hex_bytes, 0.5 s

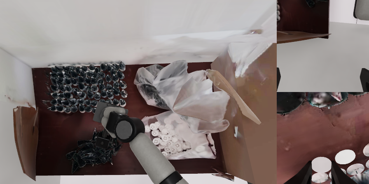R -106 829 92, -6 97 23, -96 -12 27, 22. L -302 517 -194, 2 96 28, -1 28 -96, 89. Camera 846, -1 98 20, 100 2 0

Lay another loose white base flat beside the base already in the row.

7F380A820808807800CB280080080080080080002F
